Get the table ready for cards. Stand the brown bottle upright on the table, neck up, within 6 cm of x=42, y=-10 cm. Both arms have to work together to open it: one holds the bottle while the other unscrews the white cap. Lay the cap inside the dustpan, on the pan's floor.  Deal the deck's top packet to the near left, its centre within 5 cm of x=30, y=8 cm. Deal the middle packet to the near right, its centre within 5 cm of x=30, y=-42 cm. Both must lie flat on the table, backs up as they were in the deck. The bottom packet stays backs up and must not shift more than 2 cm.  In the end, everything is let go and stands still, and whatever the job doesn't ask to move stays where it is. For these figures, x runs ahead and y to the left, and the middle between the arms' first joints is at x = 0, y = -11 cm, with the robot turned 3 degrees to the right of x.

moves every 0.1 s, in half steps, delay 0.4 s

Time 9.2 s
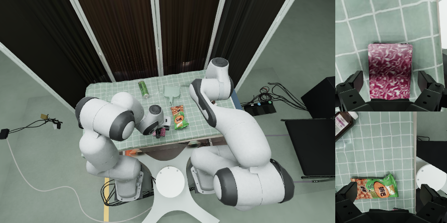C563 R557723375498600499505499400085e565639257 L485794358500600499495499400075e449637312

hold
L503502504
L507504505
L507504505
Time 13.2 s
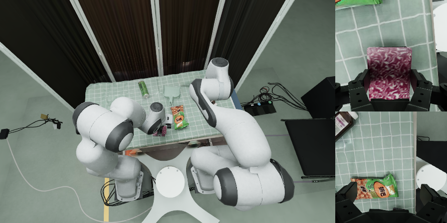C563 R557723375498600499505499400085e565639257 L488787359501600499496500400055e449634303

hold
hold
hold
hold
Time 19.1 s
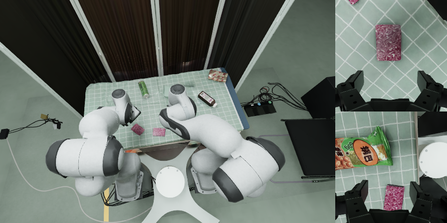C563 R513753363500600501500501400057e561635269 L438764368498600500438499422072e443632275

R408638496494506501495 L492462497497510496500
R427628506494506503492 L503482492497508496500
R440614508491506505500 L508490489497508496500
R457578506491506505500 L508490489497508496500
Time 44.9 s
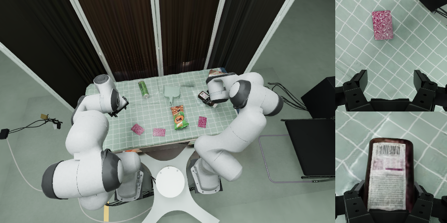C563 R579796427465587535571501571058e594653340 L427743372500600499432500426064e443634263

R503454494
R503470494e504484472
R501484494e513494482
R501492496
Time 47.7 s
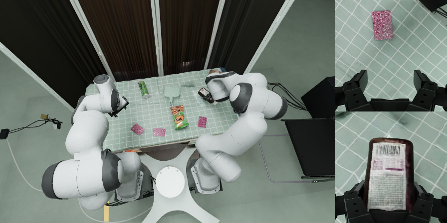C563 R576783427464587532574505567058e590646331 L427743372500600499432500426064e443634263

R410440449436556512490
R406462449436556514490
R402478450436556514490
R401484454435554515490
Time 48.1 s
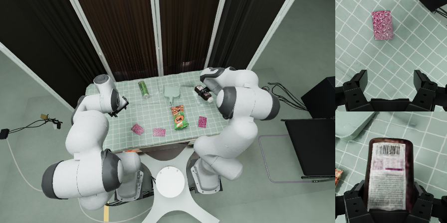C563 R565770424463592515586527544058e576639325 L427743372500600499432500426064e443634263

R399486458435554515490
R394488461435554515490
R390490465437554518490
R383488466437556520490
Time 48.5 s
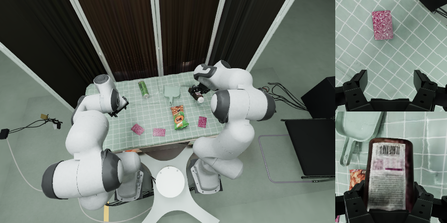C563 R550765416459591497591541509058e570637323 L427743372500600499432500426064e443634263

R381486468437556522490
R379484468437556522490
R379482470437556522490 L517498506
R377482469435556521490 L536496515
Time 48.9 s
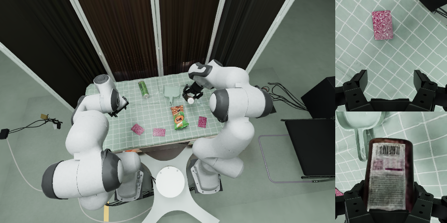C563 R536765409452586482586543472058e569638326 L427743372500600499432500426064e443634263

R377480469435554521490 L573490530
R379482468435554521490 L605486544
R379482468437554522490 L632484554
R382486464437554520490 L644484558501494496500
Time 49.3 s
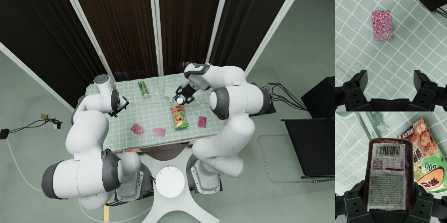C563 R519765403439575473570535438058e570640330 L427743372500600499432500427064e443634264

R382508460447544517490 L644486558499494496500
R380530460458534512490 L640486557499494494500
R405562469475522507490e484536556 L638494555497494494500
R428582480485514504490e489550569 L638502553497492494500
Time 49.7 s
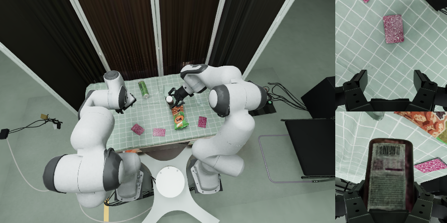C563 R502764399425560471547517414058e570642334 L439741378498600500430499428064e443633267

R459582492492510503490 L639524547497492494500
R481576506495506505490 L638544541497492494500
R492556517499506506490 L621556532499492494500
R495538524501506506490 L603562528499492494500
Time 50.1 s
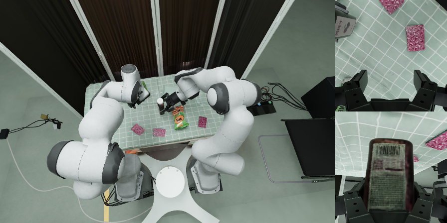C563 R486769392418551472533502406058e569646340 L458739385497600501430499429064e444632275

R493520525503504506490 L574552522501494496500
R491506521503504504490 L554540519502494498500
R491498519503502504490 L534522517504494499500
R492496517 L522510513504494499500
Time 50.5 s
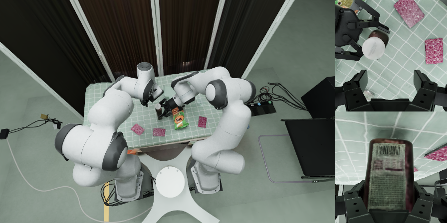C563 R484780389418550472532498405058e569652348 L476744390498600499430498428064e445631286

R492496517 L515502510504494499500
R492496515 L511498508504494499500
R492496513 L511498508506494499500
R495496507 L509500505504496499500
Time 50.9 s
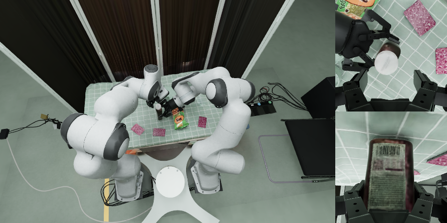C563 R484783390418550472531498405058e570654350 L483750391499600498431498428064e446632294

R497496504 L510500503
L506502501
hold
hold
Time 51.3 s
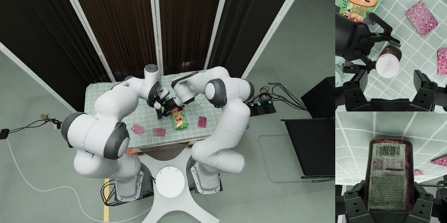C563 R483782392417550473531500405058e569654350 L484750392500600498431499427064e446632294

L496502499
L496502499
L496502499
hold
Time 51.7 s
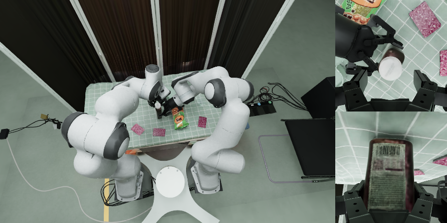C563 R483782392417549474530500405058e569655350 L485750392500600499432500427064e446632294

hold
hold
hold
R500504500
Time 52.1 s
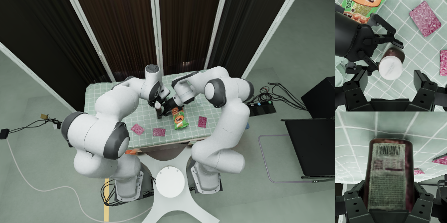C563 R483782392417549473530500405058e569655350 L485750392500600499432500426064e446632295

R500510500
R500514502
R500518502
R499522504
R499524504
R497524504
R497526504
R500500500500500500490
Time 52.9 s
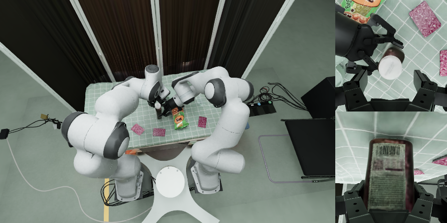C563 R482783392416548473530500405058e569655351 L485750392500600499432500426064e446632295

hold
hold
hold
L500508500
